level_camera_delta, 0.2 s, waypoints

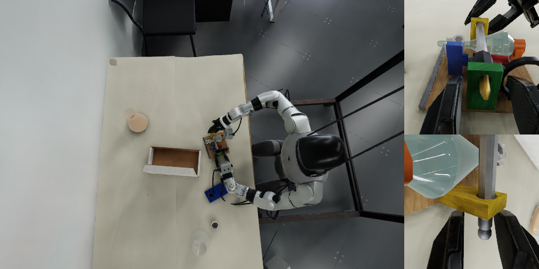R 46 1114 303, -68 63 -36, -62 -77 -18, 23. L 89 1115 183, -27 13 95, 96 -3 28, 36. Camera 1143, 0 97 25, 100 0 0

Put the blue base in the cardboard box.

R497498505501502501501 L497492502501500503501
